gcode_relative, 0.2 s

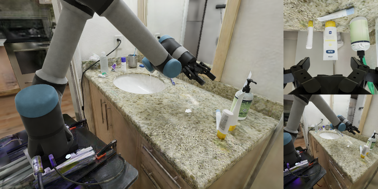R 539 -354 172, -12 -89 -44, 99 -13 -1, 85. Camera -109 -546 407, 67 59 -45, 66 -75 2

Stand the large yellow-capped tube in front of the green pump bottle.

M2
